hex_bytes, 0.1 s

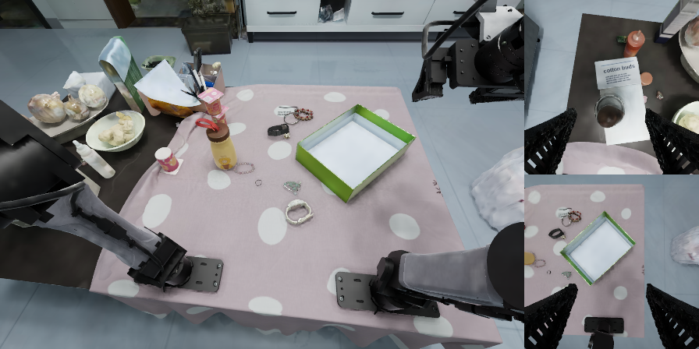R 305 247 327, 2 89 46, 99 2 -10, 94. L -594 351 261, -49 87 -1, -1 1 100, 94. Camera 551, -4 82 57, 100 5 0

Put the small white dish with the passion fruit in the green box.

8008008008008008000007DF7FD805800800800000
